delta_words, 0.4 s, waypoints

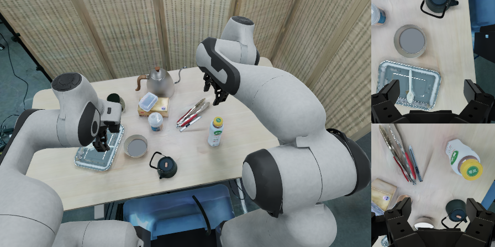R 93 787 553, -21 97 -15, 43 -4 -90, 70. L -286 767 364, 0 100 3, 2 3 -100, 81. Camera 1096, -1 88 48, 100 1 0

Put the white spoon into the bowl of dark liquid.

R left 56 down 25 away 82 tipnear 3 ccw 14 tipleft 8 open 1 L left 63 down 73 away 41 tipnear 1 cw 1 close 49
